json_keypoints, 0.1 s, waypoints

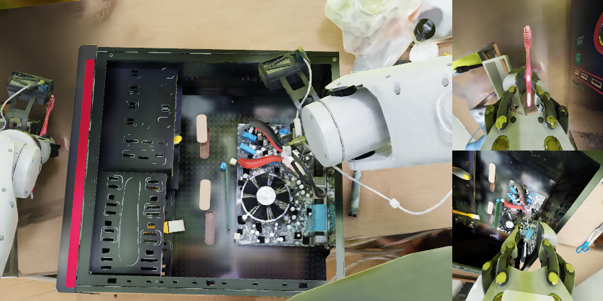R 414 -148 196, 26 3 -97, 9 -100 -1, 32. L 583 281 55, 43 -6 -90, -46 -87 -16, 9. Camera 196 47 1079, 25 -8 -96, -29 -96 0
{"right": {"points": [383.3, -151.3, 312.5, 411.4, -121.7, 196.7, 416.3, -173.8, 196.3]}, "left": {"points": [531.1, 287.8, 163.0, 575.9, 268.2, 52.4, 589.3, 293.7, 57.2]}}

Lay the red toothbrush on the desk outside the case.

{"right": {"points": [397.9, -130.4, 250.6, 431.5, -100.8, 136.2, 443.8, -152.4, 138.8]}, "left": {"points": [531.5, 287.6, 130.5, 578.2, 272.0, 20.6, 587.4, 289.5, 23.9]}}
